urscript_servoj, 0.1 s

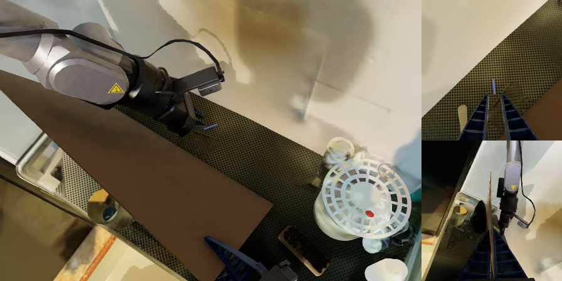R joints 14 -37 -8 -134 71 -61 -10, 266 -67 216, 30 94 -14, 81 -17 56, 3. L joints 68 173 44 -91 -47 -6 -81, 490 117 43, 37 -33 -87, -67 -74 0, 19. Camera 236 -130 659, 33 30 -90, 52 -85 -9
servoj([0.2479, -0.6411, -0.1343, -2.3401, 1.2420, -1.0623, -0.1757]) # right
rq_move(246) # right
servoj([1.1898, 3.0149, 0.7629, -1.5878, -0.8259, -0.1126, -1.4077]) # left
rq_move(206) # left

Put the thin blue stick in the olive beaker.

rq_move(255) # right
servoj([1.1915, 3.0149, 0.7637, -1.5864, -0.8261, -0.1126, -1.4072]) # left
rq_move(207) # left
